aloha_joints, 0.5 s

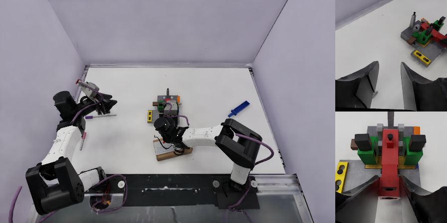R joints 59 106 53 20 55 26, 328 0 86, 95 0 -31, 0 -100 0, 30. L joints 17 69 38 17 61 13, 343 263 209, 70 -70 -14, -70 -71 0, 39. Camera -109 13 853, 51 -1 -86, -1 -100 1
[0.289, 1.205, 0.656, 0.289, 1.068, 0.235, 0.43, 1.034, 1.855, 0.933, 0.353, 0.962, 0.445, 0.33]

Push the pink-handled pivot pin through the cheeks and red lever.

[0.289, 1.205, 0.656, 0.289, 1.068, 0.235, 0.43, 1.018, 1.868, 0.944, 0.370, 0.947, 0.429, 0.00]
